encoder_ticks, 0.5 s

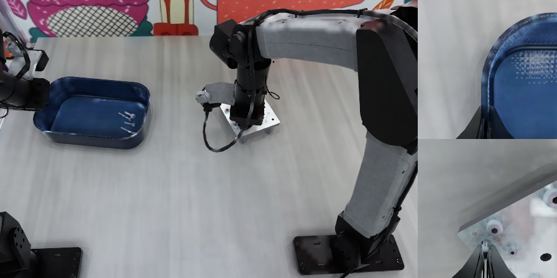R joints 32 107 75 -60 0 -47, 278 -128 60, -3 -2 -100, 98 -21 -3, 6. L joints 10 95 51 -21 11 14, 366 330 51, 45 -11 -89, -14 -99 5, 4. Camera -118 -12 636, 53 -5 -85, -5 -100 3
2409,3266,2898,1365,2048,1519,6,2160,3131,2633,1812,2168,2212,4

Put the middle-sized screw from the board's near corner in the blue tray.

2409,3244,3001,1260,2048,1519,0,2164,3130,2633,1813,2164,2214,1
